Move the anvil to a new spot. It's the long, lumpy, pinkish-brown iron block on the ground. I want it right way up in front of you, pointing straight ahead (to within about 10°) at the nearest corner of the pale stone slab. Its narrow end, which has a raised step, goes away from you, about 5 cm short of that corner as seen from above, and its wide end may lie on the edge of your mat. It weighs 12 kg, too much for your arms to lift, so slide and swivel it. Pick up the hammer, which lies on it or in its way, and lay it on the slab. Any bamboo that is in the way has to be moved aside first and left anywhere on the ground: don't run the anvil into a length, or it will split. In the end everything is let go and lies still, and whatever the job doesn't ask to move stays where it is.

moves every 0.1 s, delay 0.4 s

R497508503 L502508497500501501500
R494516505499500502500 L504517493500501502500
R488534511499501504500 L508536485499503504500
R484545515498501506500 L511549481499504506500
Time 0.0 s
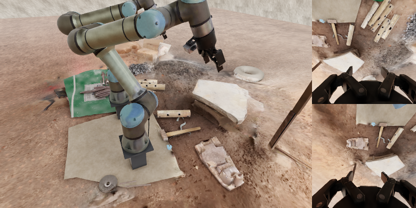C537 R564575418546587516465502594088 L514580553544588517467498594087

R479558520498501507500 L514561476498505508500
R477561521498501507500 L515564474498505508500
R476564522498501507500 L515566473498505508500
R476564522498501507500 L515566473498505508500
R477564522497501508500 L515566474498505508500
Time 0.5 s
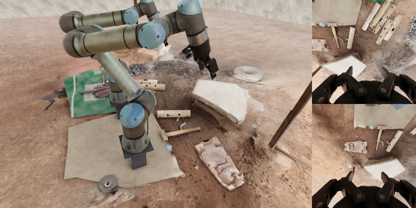C537 R560588422541590514465501594088 L517593548539591515471497596087

R477564521498501508500 L515567473498505508500
R477564521498501508500 L514567473498506508500
R476564521498501507500 L514567473498506509500
R476564522497501507500 L514566474498506509500
R476564522497501507500 L515566474499505508500
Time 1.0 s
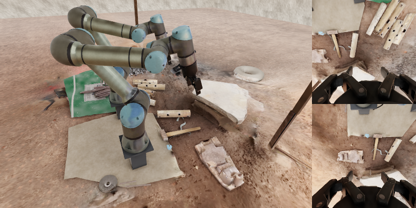C537 R549617432531595510467501594088 L523623536528596509479497598087

R476565522498501508500 L514567474498505508500
R476565521498501508500 L513568475498505508500
R477565520498501508500 L512568478498505509500
R478565520497501508500 L511568479499506508500
R480566518497501508500 L509561483499505507500
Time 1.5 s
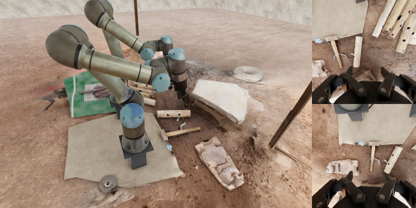C537 R538646442520598506468501595088 L530654524516599505488497599087

R480567517497501508500 L508553485498505506500
R483559513498501506500 L506537491499503504500
R486552511498501506500 L504527493499502503500
R491536508499501504500 L502512497
R493526506499500503500 L502505499
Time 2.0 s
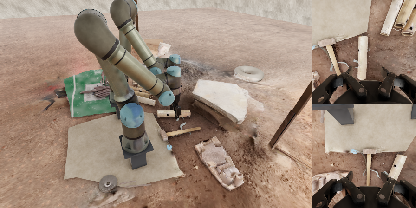C537 R529676451507600502470500595088 L535683515504600501496499600087

R498511503
R498506501
hold
hold
hold
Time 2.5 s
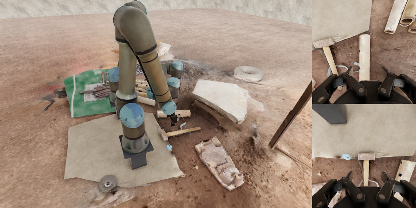C537 R524695455500600500471500596088 L536692513500600500498500600087

hold
R499510500 L500511499
R499521500 L500521499
R499539499 L498539499
R499549499 L497549500
R498550499 L497550500
R499543499 L498544500
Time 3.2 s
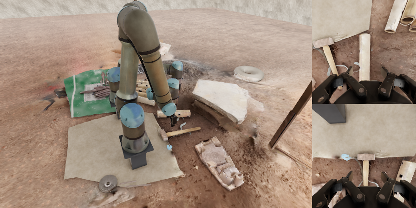C537 R524698456500600500471500596088 L537694512500600500498500600087

R500537500 L499537500
R500535500 L499536500
R500529500 L500529500
R501523500 L499523500
R501513500 L500512499
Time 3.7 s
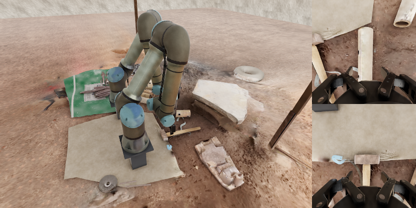C537 R523717455500600500471500596088 L536714512500600500498500600087

R501506500 L499505500
hold
hold
hold
R501500501500500500460 L500500500500500500460
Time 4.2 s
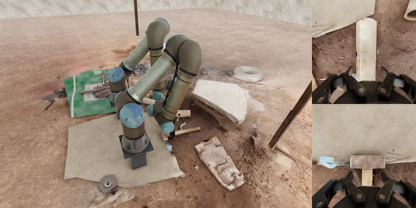C537 R523728455500600500471500596088 L536725512500600500498500600087

R500500500500500500460 L500500500500500500460
R500500500500500500460 L500500500500500500460
R500499500500500500460 L500500500500500500460
R500500500500500501460 L500500500500500500460
R500500500500500500460 L499498500500500500460
R501500500500500500467 L500500500500500500460
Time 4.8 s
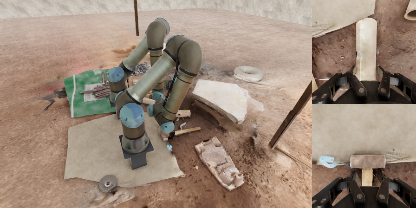C537 R523728455500600500471500596063 L536725512500600500498500600066

R501500500500500499467 L499498500500500500460
R501500500500500500467
hold
hold
hold
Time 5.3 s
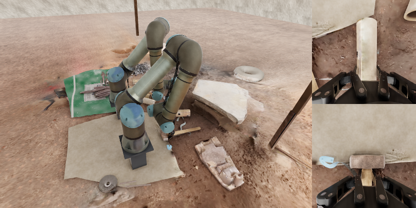C537 R523728455500600500470500596034 L535724512500600500498500600057

hold
R501487500 L500487500
R501475500 L500475500
R501458500 L500458500
R500452500 L500452500
R501457500 L501457500
R501469500 L500470500
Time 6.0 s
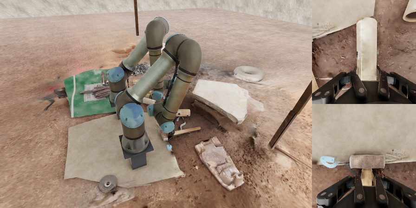C537 R523726455500600500471500596034 L535722512500600500498500600057

R500486500 L500487500
R500493500 L500494500
hold
hold
hold
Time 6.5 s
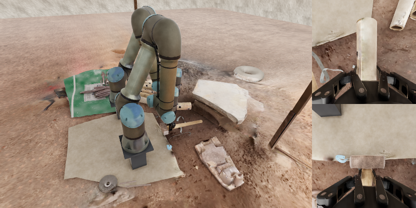C537 R523709455500600500471500596034 L535705512500600500498500600057

hold
R503489502 L495496509500498500490
R506479503500499500490 L489492518500495500490
R512457506500497499490 L480485536500490500490
R515445507500495500490 L474481546500487500490
R522433511500494499490 L475478559500484500490
R526434512500494500490 L480479564500483500490
R537439517501490499490 L492483566501476499490
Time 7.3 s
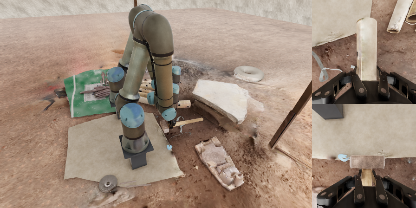C537 R524703456499600500470500595034 L533702517500600500494500600057

R545446521501486500490 L501486564502470498490
R556462527501479500490 L512491562504464497490
R560473529500475500490 L518494562505463497490
R564486531500473500490 L527499561505461497490
R565490531500474500490 L532500562504461497490
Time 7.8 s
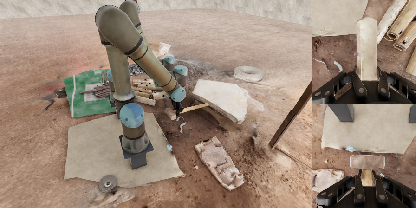C537 R536675461500600500459500591034 L525693543501600501465500594057

R566494531500474500490 L535502562504461497490
R567495532500474500490 L535501562504462497490
R567496532500474500490 L534503560505462497490
R567497532500474500490 L533503558504463497490
R566499531500474500490 L525513545503472498490
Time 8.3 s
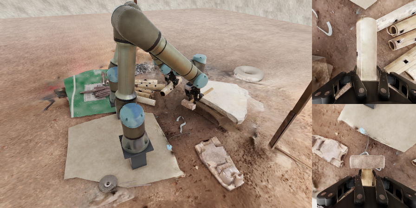C537 R564665474500600500427500569034 L535691572503600508418497557057

R566500532500475500490 L517521532502480499490
R567502532500475500490 L507533515501491500490
R567502532500474500490 L505538508501496500490
R566503531500474500490 L501535501
R566503532501474500490 L500527501
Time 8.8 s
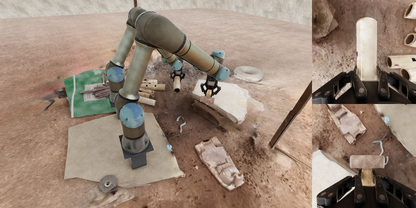C537 R594664488500600500406500534034 L549694596501599515400500507057

R563503530501476500490 L500518500
R560504529500477500490 L500516500
R542516519500484500490 L500509500
R527528512500490500490 L500504501
R508531505500496500490
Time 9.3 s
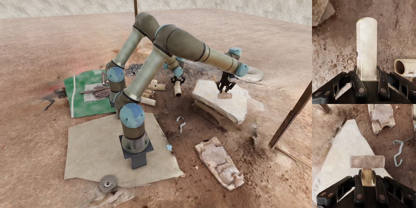C537 R625665502500600500400500493034 L551708599500599516400500501057

R506524503
R501517500
R500516500
R500509501
R500505501
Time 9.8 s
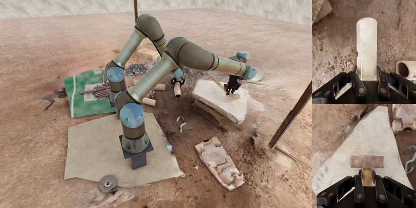C537 R639674509500600500403500474034 L551711599500599516400499501057

hold
hold
hold
R500500500500500500540 L500500500500500500531
R500500500500500500540 L500500500500500500531
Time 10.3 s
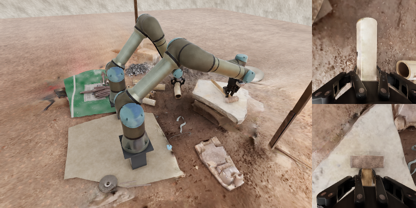C537 R639678509500600500403500474034 L551711599500599516400499501057

R500500500500500500540 L500500500500500500531
R500500500500500500540 L500500500500500500524
R500500500500500500532 L500500500500500500512
R500500500500500500520
R500500500500500500508
hold
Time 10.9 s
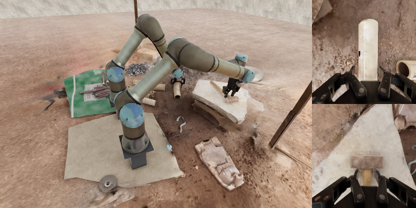C537 R640678509500600500404500474062 L551711599500599516400499501081

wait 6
R500489500 L500489498
R500478500 L500478496
R500463500 L500456492
R500456500 L500444490
R500462500 L500441489
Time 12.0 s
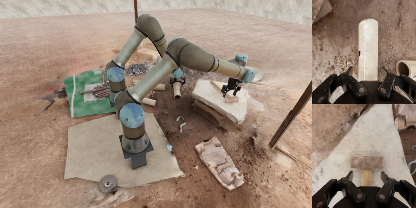C537 R640678509500600500404500474087 L551710599500599516400499501088

R500472500 L500447490
R500487500 L499462493
R500493500 L500472495
L500487498
L501493498
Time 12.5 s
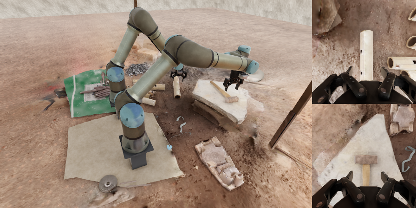C537 R640663509500600500404500474087 L551690596500599516400499501088

hold
hold
hold
hold
hold
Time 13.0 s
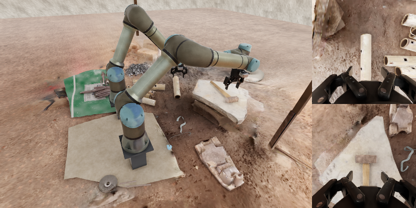C537 R640661509500600500404500474087 L551681594500599516400499501088

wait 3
R495500491500500500460 L498500490499506500460
R490500482500500500460 L496501479499512501460
R481501464501500501460 L493501456498524502460
R475502454501500501460 L492501441497532502460
R470502445501500501460 L490501428496539503460
R469502445501500500460 L489501426495540503460
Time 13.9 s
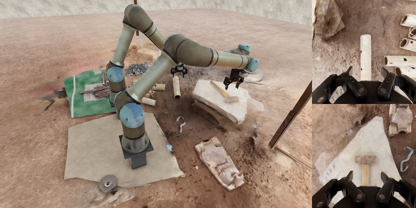C537 R639661508500600500404500474078 L550681592500599516400499505080

R469502443501501500471 L489502425496540504467
R469502444501500500486 L490502425495541503481
R468505444 L492503425496541503493
R467509445501500501500 L493504425495541503500
R466513446 L497506425496540503500
